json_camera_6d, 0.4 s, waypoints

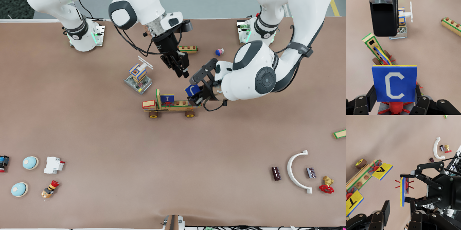R 38 -158 794, 45 71 55, 60 21 -77, 36. L 91 -87 849, -42 1 91, 68 -67 32, 61. Camera 1038, -2 -35 -94
{"right": {"position": [0.038, -0.158, 0.794], "rotation": [0.662, -0.673, 0.330, 0.601, 0.214, -0.770], "gripper": 0.036}, "left": {"position": [0.091, -0.087, 0.849], "rotation": [-0.606, -0.747, -0.275, 0.676, -0.665, 0.318], "gripper": 0.061}}

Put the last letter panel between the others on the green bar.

{"right": {"position": [0.045, -0.153, 0.790], "rotation": [0.676, -0.667, 0.313, 0.586, 0.228, -0.778], "gripper": 0.036}, "left": {"position": [0.084, -0.093, 0.836], "rotation": [-0.586, -0.745, -0.318, 0.669, -0.666, 0.329], "gripper": 0.020}}
